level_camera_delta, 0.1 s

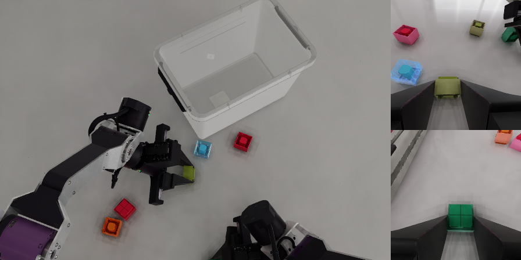R 43 933 109, -64 76 -6, -10 0 100, 31. L -15 920 299, 71 70 -4, -6 0 -100, 31. Camera 946, 0 92 40, 100 0 0

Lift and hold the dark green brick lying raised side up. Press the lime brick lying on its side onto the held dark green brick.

R501497499500500500469 L500497501501500500469
